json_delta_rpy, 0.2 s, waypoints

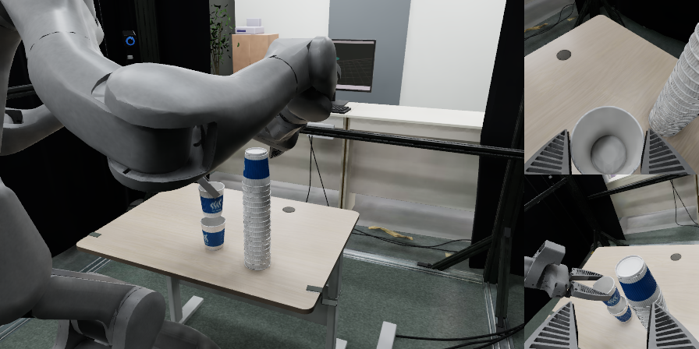R 370 -322 397, 60 60 -53, 43 -80 -42, 81. L 511 -107 201, 44 -43 -79, -70 -71 0, 81. Camera -447 -720 682, 84 39 -36, 42 -91 -1

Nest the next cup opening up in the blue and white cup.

{"right": {"position": {"x": 0.0, "y": -0.1, "z": 0.0}, "rotation": {"roll": 0.3, "pitch": 0.3, "yaw": -0.2}, "grip": 0.69}, "left": {"position": {"x": 0.3, "y": 0.2, "z": 0.1}, "rotation": {"roll": 0.0, "pitch": -0.1, "yaw": 0.0}, "grip": 0.67}}
